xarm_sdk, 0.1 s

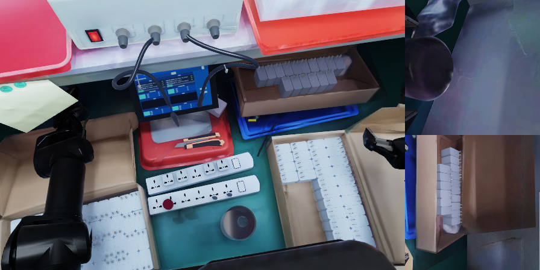R 367 -439 277, 88 -1 -47, -1 -100 0, 107. L 666 460 146, 83 43 -36, 47 -88 1, 95. Camera 167 51 918, 35 -5 -94, -14 -99 0
right.set_servo_cartesian([366.7, -439.3, 276.8, 179.6, -62.0, 0.0])
right.set_gripper_position(850)
left.set_servo_cartesian([665.6, 460.2, 145.9, 178.3, -68.7, 29.3])
left.set_gripper_position(755)

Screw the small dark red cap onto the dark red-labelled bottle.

right.set_servo_cartesian([366.6, -439.5, 276.7, 179.4, -61.9, 0.1])
left.set_servo_cartesian([624.1, 442.8, 151.1, 179.2, -71.5, 28.0])
left.set_gripper_position(757)
